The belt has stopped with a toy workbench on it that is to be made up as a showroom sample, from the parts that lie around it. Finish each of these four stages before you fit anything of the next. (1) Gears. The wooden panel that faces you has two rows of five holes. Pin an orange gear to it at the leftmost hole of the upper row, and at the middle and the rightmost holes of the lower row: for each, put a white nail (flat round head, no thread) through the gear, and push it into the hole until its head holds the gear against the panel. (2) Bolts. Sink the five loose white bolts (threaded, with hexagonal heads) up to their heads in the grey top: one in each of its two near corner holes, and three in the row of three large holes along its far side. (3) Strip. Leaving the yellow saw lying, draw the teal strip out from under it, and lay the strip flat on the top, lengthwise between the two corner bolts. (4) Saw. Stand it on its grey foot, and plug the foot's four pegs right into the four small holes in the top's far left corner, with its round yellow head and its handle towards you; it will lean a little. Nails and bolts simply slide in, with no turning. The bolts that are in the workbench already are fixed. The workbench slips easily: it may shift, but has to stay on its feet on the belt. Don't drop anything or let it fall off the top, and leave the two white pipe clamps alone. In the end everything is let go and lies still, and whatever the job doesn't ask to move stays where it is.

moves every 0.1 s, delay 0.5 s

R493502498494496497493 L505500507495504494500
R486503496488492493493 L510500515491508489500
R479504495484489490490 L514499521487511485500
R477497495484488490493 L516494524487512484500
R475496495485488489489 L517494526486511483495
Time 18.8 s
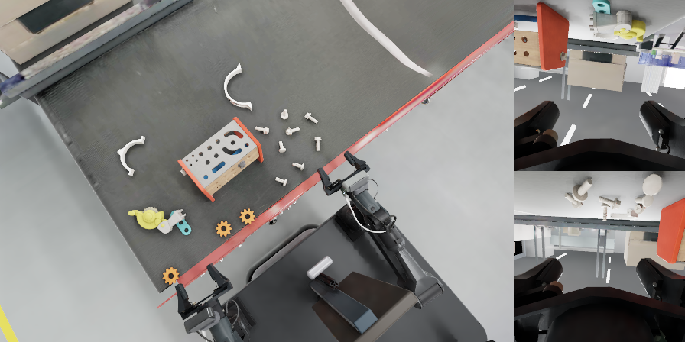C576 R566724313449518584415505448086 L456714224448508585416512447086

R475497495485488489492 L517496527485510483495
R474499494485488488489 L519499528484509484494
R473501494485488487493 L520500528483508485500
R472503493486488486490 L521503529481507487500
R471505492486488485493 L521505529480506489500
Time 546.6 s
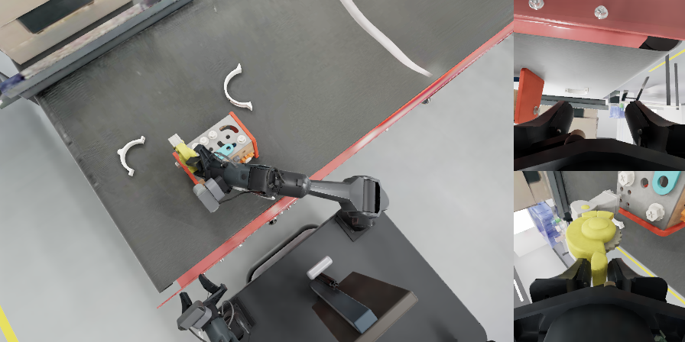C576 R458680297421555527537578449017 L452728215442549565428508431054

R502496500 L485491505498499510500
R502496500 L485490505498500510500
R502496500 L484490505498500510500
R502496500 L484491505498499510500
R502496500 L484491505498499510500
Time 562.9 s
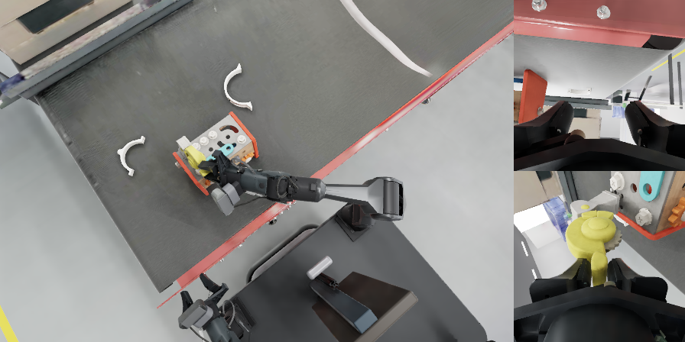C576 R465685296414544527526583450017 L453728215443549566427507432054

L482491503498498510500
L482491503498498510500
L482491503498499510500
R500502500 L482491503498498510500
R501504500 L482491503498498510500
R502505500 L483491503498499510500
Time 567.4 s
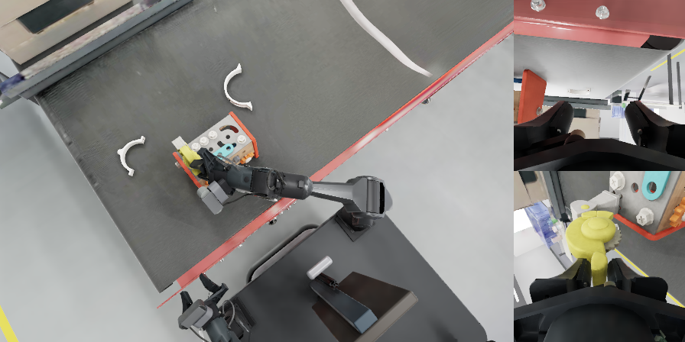C576 R460684296422556526539577450017 L453728215443549566427507432054

R501487501502499503490 L483491503498499510500
R500487501502499504490 L483491503498499509500
R500487501502499504490 L482491503498498509500
R500487501502499504490 L482491503498498509500
R500487501502499504490 L482491503498498510500
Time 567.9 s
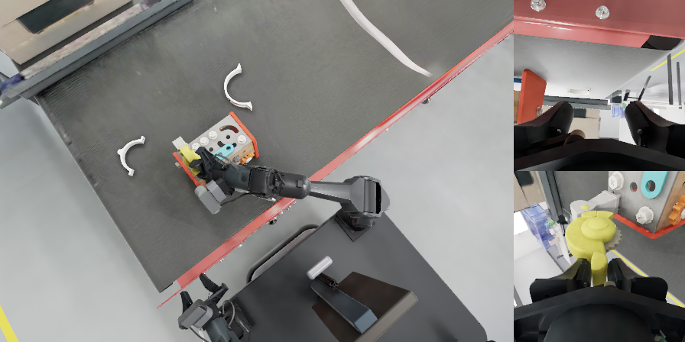C576 R460683296423559526540576448017 L453728215443549566427507432054

R500487501502499504490 L483491504498499510500
R500487501502499504490 L483491504498499510500
R500488501502499503490 L483491504498499510500
R501488501502500503490 L483491504498499510500
R501490501501500503490 L483491503498499510500
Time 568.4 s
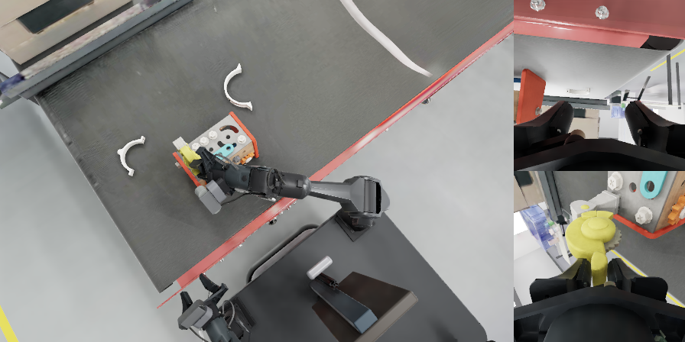C576 R460683296423559526540575448017 L453728215443549566427507432054

R501491501 L483491503498499510500
R501491501 L482491503498499510500
R501492501 L483491504498499510500
R501493501 L483490504498499510500
R501493501 L484490504498499510500
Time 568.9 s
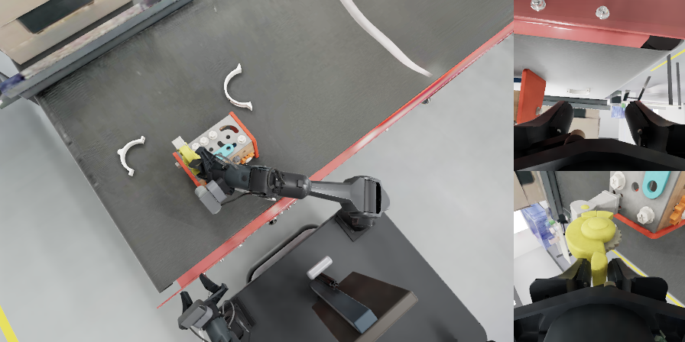C576 R460683296423558526540576449017 L453728215443549566427507432054

R501493501 L484491505498499510500
R501494500 L484490504498499510500
R500496500 L484490504498499510500
L484491504498499510500
L483491504498499510500
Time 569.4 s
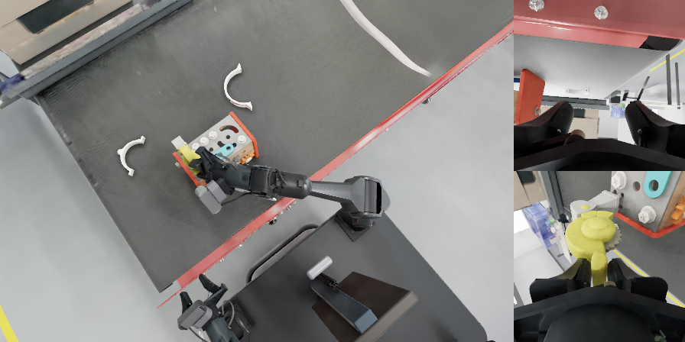C576 R460682296422557526540577449017 L453728215443549565428507431054

L483490504498499510500
R503503500500500503490 L483491504498499510500
R506506499501500506490 L483491504498499510500
R507509499501500507490 L483490504498499510500
R506509499500500507490 L483491504498499510500
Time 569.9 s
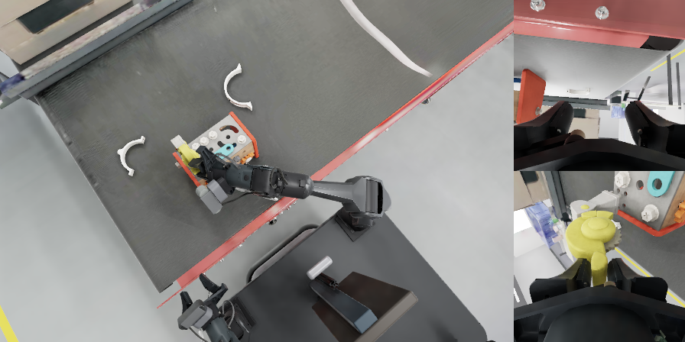C576 R460680296422556526538577449017 L453728215443549566427507432054

R504507499500500506490 L483490504498499510500
R504507499500500506490 L484490504498499510500
R504507499500500505490 L484490505498499510500
R504508499500500505490 L484490505498500510500
R503507499500500504490 L484491504498499510500
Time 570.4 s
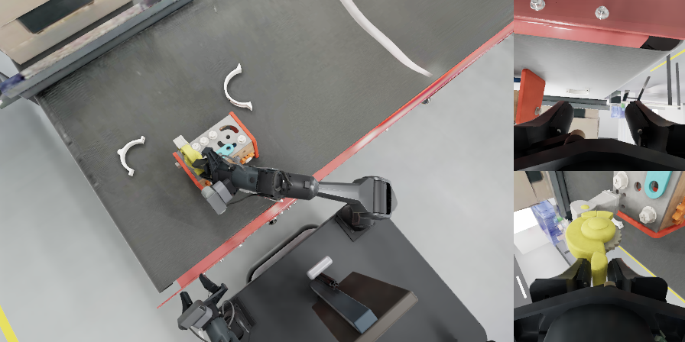C576 R462682296419552527534580450017 L453728215443549566428507431054

R501505500 L484491504498499510500
R500503500 L484490505498499510500
R499502500 L484490505498499510500
R500503500 L484490505498499510500
R499504500 L483491504498499510500
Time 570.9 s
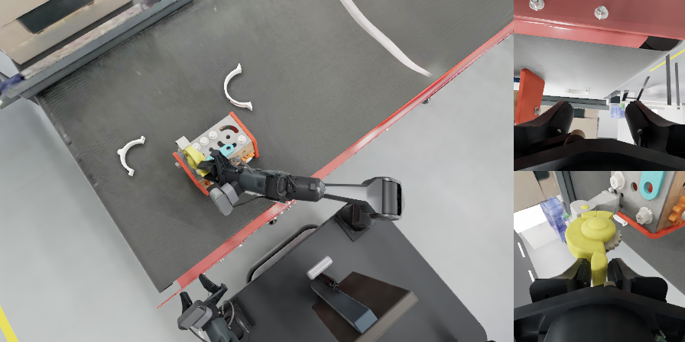C576 R464685295415545527528582450017 L453728215443549565428507431054

R499504500 L483491504498499510500
R499504500 L483491504498499510500
R499504500 L483490504498499510500
R499504500 L482490503498499510500
R499504500 L483490503498499510500
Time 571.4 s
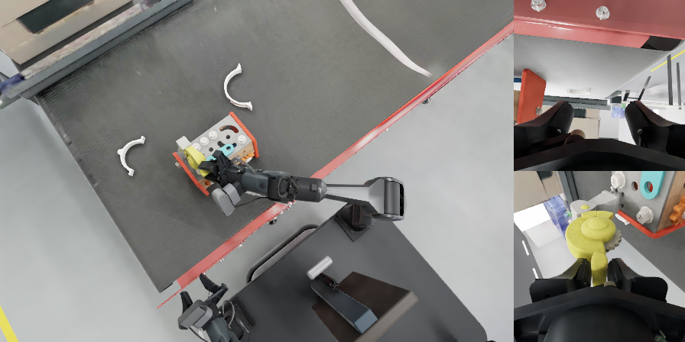C576 R465685295414543527526583450017 L453728215443549566427507432054

R499504500 L483491504498499510500
R499504500 L483491504498499510500
R499503500 L484490505498499510500
R499503500 L484490505498500510500
R499502500 L484490505498500510500
R500503500 L484491505497500510500
R500505500 L484491505497500510500
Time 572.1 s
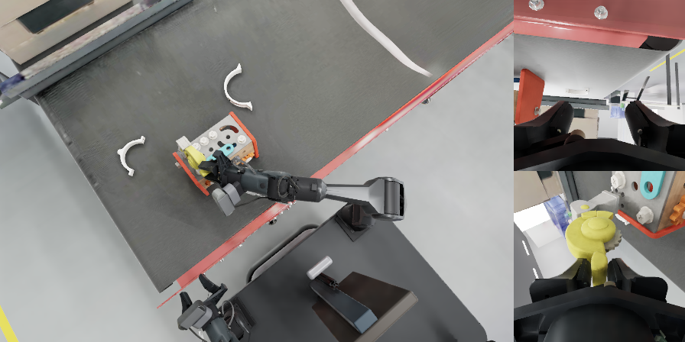C576 R465685295414543527526583450017 L452728215443549565428507431054

R500505500 L484490505497500510500
R500505500 L485491505498500510500
R500504500 L485491505498500510500
R500504500 L485491505498500510500
R500503500 L485491505497500510500
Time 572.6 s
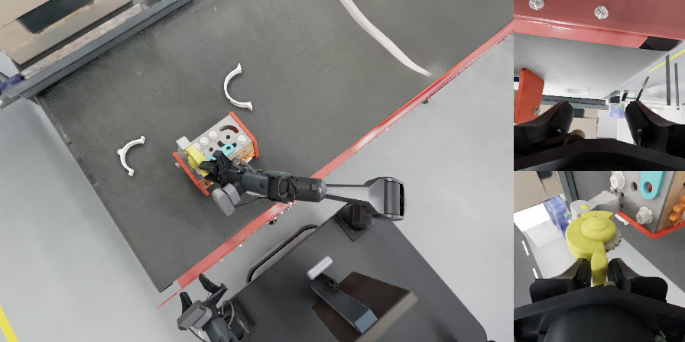C576 R465685295414543527526583450017 L452728215442549565428508431054

L485491505497500510500
L485491505497500511500
L485491505497500511500
L485491505497500510500
L485491505498500510500
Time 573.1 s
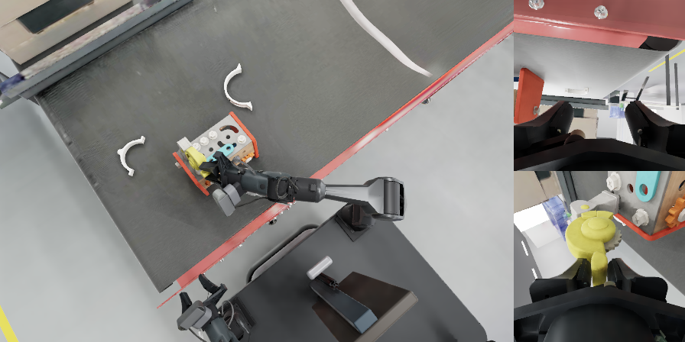C576 R465687295414544527526583450017 L452728215442549565428508431054

L484490505498499510500
L484491505498499510500
L484491505498499510500
L484490505498500510500
L484490505498500510500
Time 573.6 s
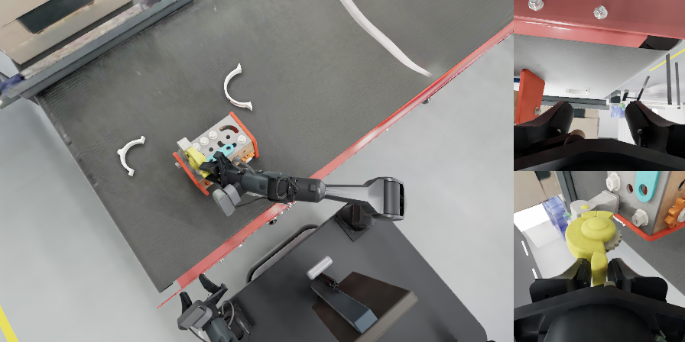C576 R465687295414544527526583450017 L452728215443549565428507431054

L484491505498499510500
L484491505498499510500
R499499501500500499490 L484490505498499510500
R498499501500500498490 L484490505498499510500
R496498501500500496490 L484490505498499510500
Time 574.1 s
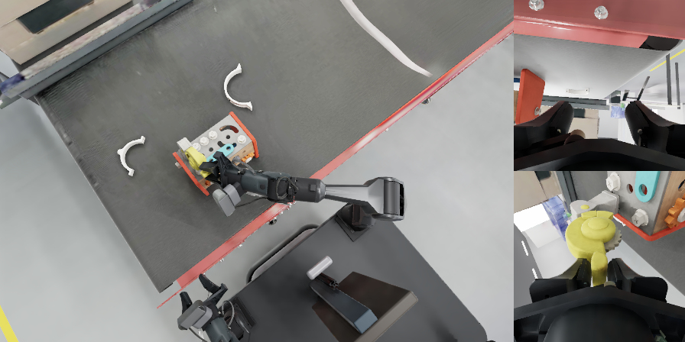C576 R465687295414544527526583450017 L453728215443549565428507431054

R495499501499500495490 L484491504498499510500
R495501502499500495490 L483491504498499510500
R495503501499500495490 L483491504498499510500
R495503502499501495490 L483491504498499510500
R494502502499501495490 L483491504498499510500
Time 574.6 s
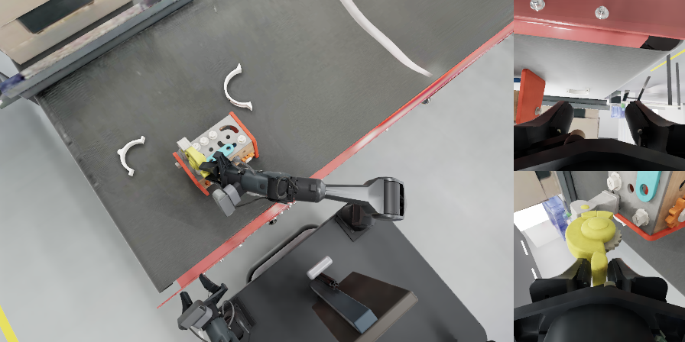C576 R465686295414544527527583450017 L453728215443549566428507432054

R494502501499500495490 L483490504498499510500
R495503500499500494490 L483490504498499510500
R495503500500499494490 L483491504498499510500
R495503500499500494490 L483490504498499510500
R495504500499500494490 L483490504498499510500
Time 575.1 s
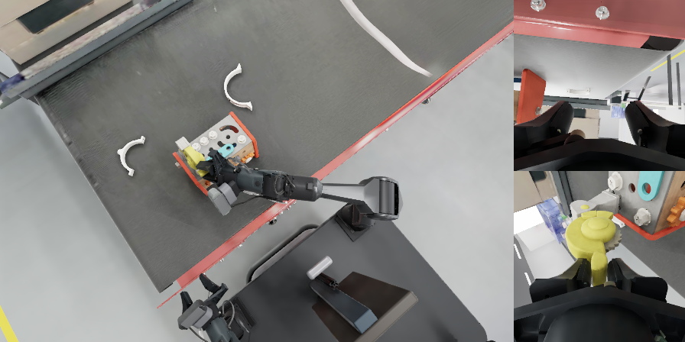C576 R463685296417548527530581449017 L453728215443549566427507432054

R495504500499500494490 L483490504498499510500
R495505500500499494490 L484491504498499510500
R495506500500499494490 L484490505498500510500
R497506499499499495490 L484490505497500510500
R499507499499500496490 L484491505497500511500
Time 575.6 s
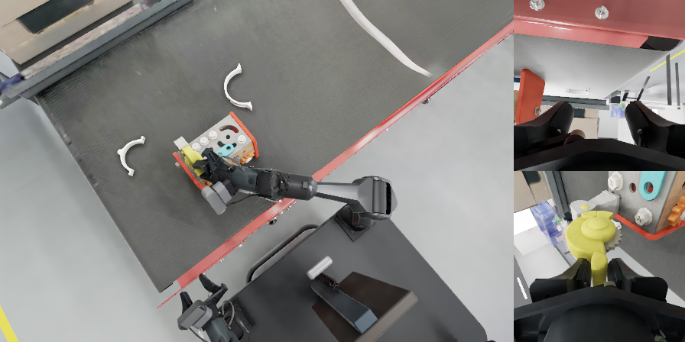C576 R461685296420553527535578449017 L453728215443549565428507431054

R500507499499500497490 L484491504498499511500
R500507499 L484490505498499510500
R500507499 L484491504497499510500
R500507499 L484491504498499510500
R500507499 L483491504498499510500
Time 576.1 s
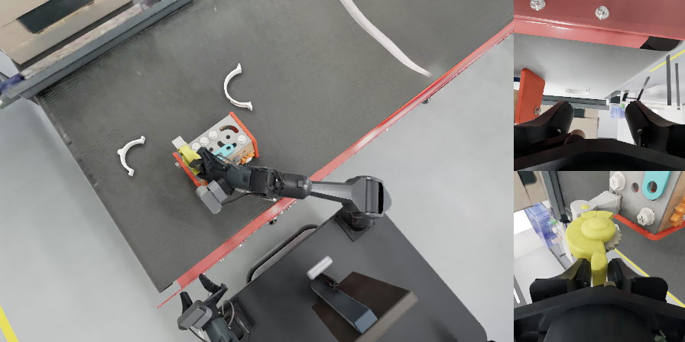C576 R460684296422556527538577449017 L453728215443549566428508431055

R500507499 L483491504498499510500
R500507499 L483490504498499510500
R500507499 L483490504498499510500
R500506499 L483491504498499510500
R500507499 L483491504498499510500
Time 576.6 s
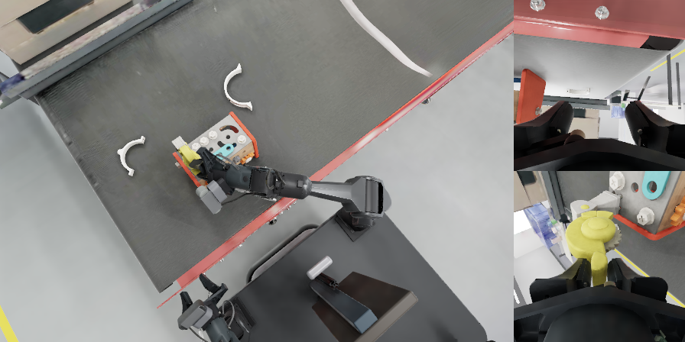C576 R460684296422557527538577449017 L453728215443549566427507432054

R500507499 L483491504498499510500
R500507499 L484491504498499510500
R500507499 L484491505498499510500
R500507499 L484491505498500510500
R500506499 L484491505498499510500
R501506499 L484490505498499510500
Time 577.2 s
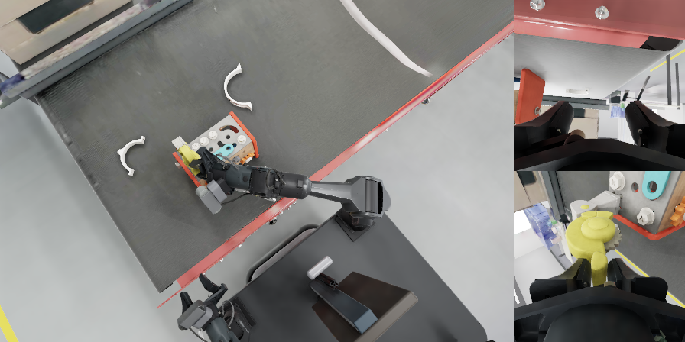C576 R460684296422557527538577449017 L453728215443549566428508431054

R501506498500500499490 L484491504498499510500
R502506498 L484491504498499510500
R503506498500501500490 L483491504498499510500
R504506498 L483491504498499510500
R504506498500501500490 L483491504498499510500
R504506498 L483491504498499510500
